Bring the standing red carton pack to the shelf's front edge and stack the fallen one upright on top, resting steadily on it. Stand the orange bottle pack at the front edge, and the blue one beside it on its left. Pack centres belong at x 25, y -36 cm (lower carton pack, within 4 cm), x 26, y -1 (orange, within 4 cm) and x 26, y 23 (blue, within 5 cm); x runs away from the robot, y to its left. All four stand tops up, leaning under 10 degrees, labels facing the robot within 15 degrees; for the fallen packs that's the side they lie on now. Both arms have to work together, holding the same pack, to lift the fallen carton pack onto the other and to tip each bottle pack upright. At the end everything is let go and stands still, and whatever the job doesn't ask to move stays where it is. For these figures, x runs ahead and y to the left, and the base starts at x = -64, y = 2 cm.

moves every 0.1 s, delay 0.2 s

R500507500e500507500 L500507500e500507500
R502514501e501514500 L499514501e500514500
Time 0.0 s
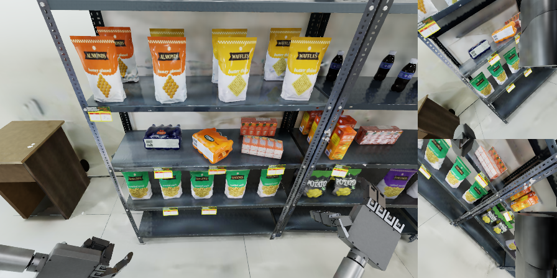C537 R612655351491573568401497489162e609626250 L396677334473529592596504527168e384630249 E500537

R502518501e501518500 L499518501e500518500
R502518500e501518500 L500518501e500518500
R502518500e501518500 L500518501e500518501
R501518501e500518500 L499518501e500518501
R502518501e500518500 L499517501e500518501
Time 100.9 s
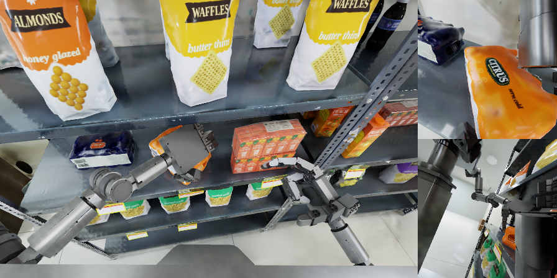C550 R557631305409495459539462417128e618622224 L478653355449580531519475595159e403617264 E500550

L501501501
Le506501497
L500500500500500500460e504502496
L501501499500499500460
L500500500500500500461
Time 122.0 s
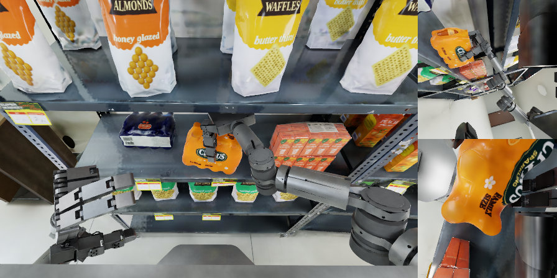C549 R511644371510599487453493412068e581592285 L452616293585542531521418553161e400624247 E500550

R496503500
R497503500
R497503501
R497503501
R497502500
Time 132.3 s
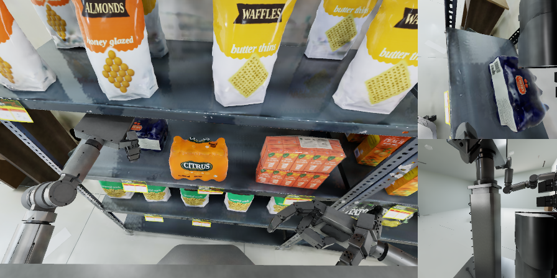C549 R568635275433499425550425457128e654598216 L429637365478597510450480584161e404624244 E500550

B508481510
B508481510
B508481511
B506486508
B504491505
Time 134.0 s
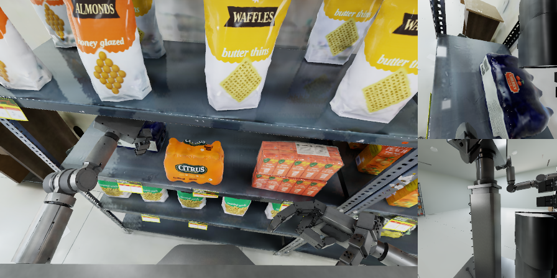C549 R567636276433499426550425456128e653600217 L431644378460591510456471585161e406622257 E500550

L506507520500500505500
L504507518500500503500
L503508515499500502500
L502510512496500501500
L502509510493501501500
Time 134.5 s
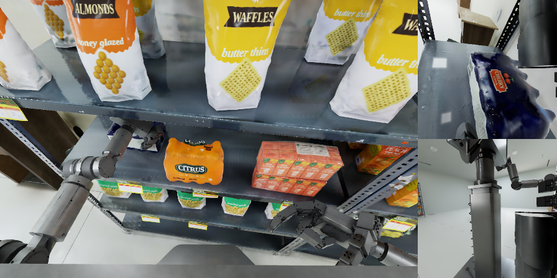C549 R567636276433499426550425456128e653600217 L434648389449586510460466585161e410616268 E500550

L501507507492500501500
L500505505492500501500
L501505503493500501500
L500504503494500501500
L500504502494500501500
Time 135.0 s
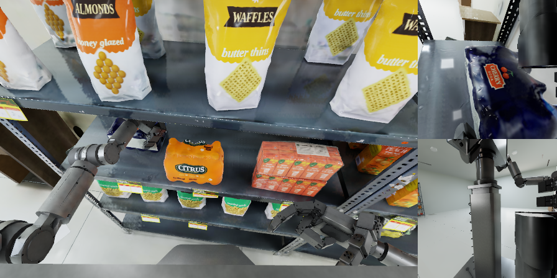C549 R567636276433499426550425456128e653600217 L434652392448585499461477589162e412611276 E500550

L500503502495500501500
L501501502
hold
L500500500500500500460
L500500500500500500460
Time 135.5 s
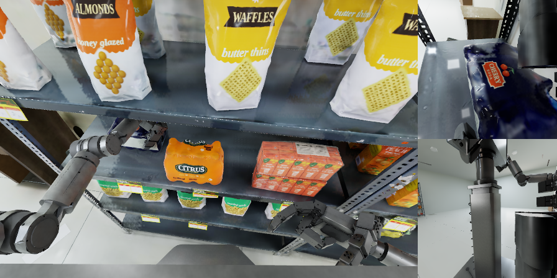C549 R567636276433499426550425456128e653600217 L435654393447584492461484591162e414607280 E500550

L500501500500500500460
L500501500500500500464
L500500500500500500467
L500500500500500500470
L500500500500500500470
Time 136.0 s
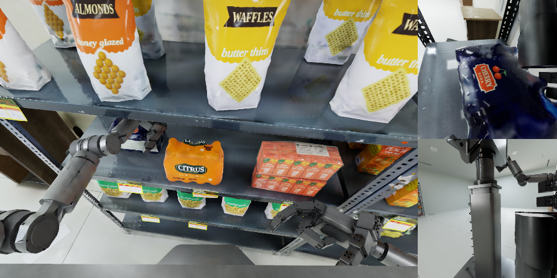C549 R567636276433499426550425456128e653600217 L434654394446584493461483590136e414607280 E500550

L500500500500500500470
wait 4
L498498496
L497495491499501499490
L495493486499503497490
L493494482500504496490
L491492480500504495490
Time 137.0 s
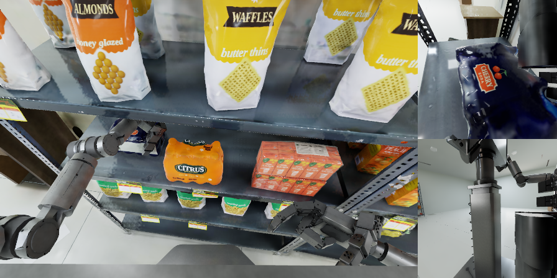C549 R567636276433499426550425456128e653600217 L435654390448585492463486592136e413609278 E500550

L490491479499503495490
L489488477499504494490
L488487475498505492490
L488487475498505491490
L487488475498504491490e476509485
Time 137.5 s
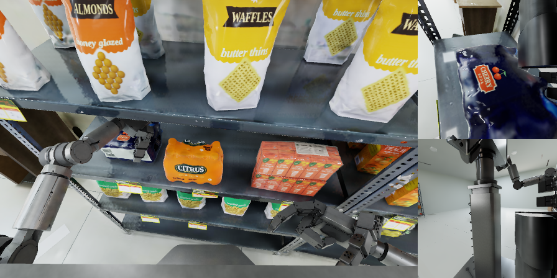C549 R567636276433499426550425456128e653600217 L431649378457590493469493595136e401617270 E500550

L487489476498504491490e478507486
L487490478498504491490
L487490479497504492490
L488491479497504492490
L488490481497504491490
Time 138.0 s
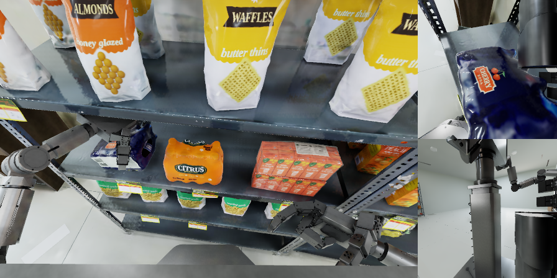C549 R567636276433499426550425456128e653600217 L424643366472596491476502597136e387620263 E500550

L487491481497504491490
L487491482497503491490
L488492482496503492490e487500491
L488492481496504491490e489500492
L488491482496504490490
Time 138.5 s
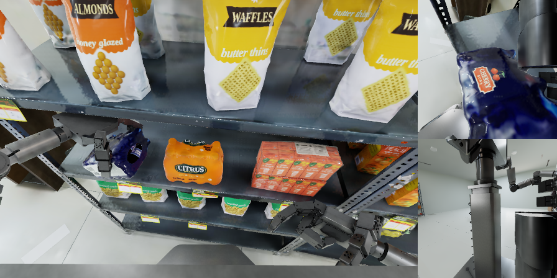C549 R567636276433499426550425456128e653600217 L418638355487598486484512598136e375619258 E500550

L488492481495504490490
L487492480495504490490
L495493474494505489490
L503493469494507488490
L515495470494507489490
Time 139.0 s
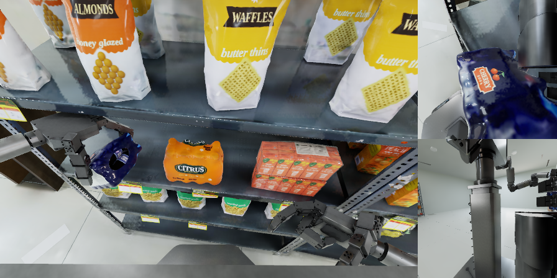C549 R567636276433499426550425456128e653600217 L412634344503598478496522597135e369619254 E500550

L524496474495506491490
L529496476495506493490
L531496477495505493490
L531495478496505493490
L530494477496506493490
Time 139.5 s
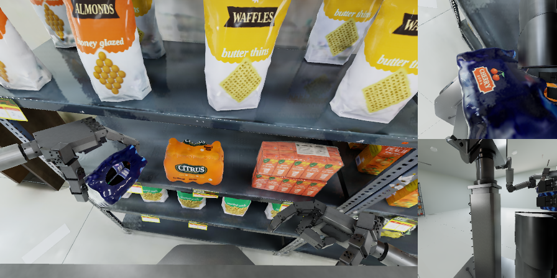C549 R567636276433499426550425456128e653600217 L422631330515593467511531594135e368620249 E500550

L529492476495506492490
L529492475495505492490e516507493
L528491475495505492490e517507493
L528490476494505491490
L528489476494505491490
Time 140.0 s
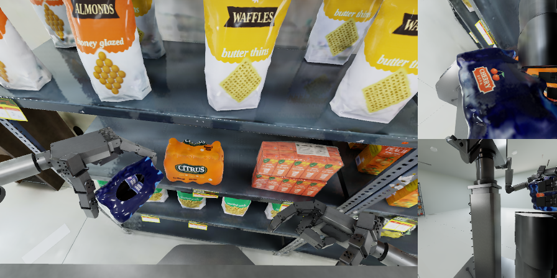C549 R567636276433499426550425456128e653600217 L438628317523588458525536590135e374623246 E500550

L528489475494506491490
L528490475494506491490
L528490475494505491490
L528490474493505491490
L528491474493506491490
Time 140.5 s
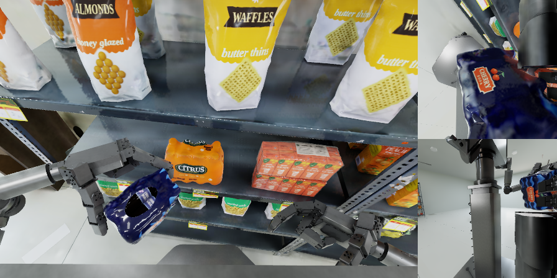C549 R567636276433499426550425456128e653600217 L452624305531579447539540583135e381625242 E500550

L526492477494506492490
L524492479494505493490
L519493484495504494490
L515495487496503495490
L508497493497502497490
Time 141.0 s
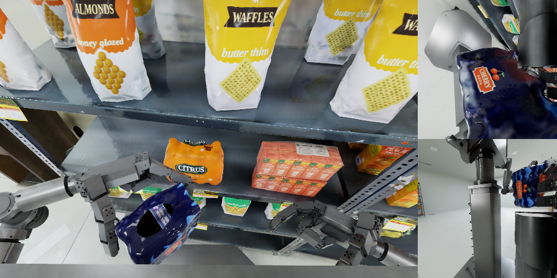C549 R567636276433499426550425456128e653600217 L465620293535569436552542574135e388626237 E500550

L502497498
L500498500
hold
L501498499
L501498499
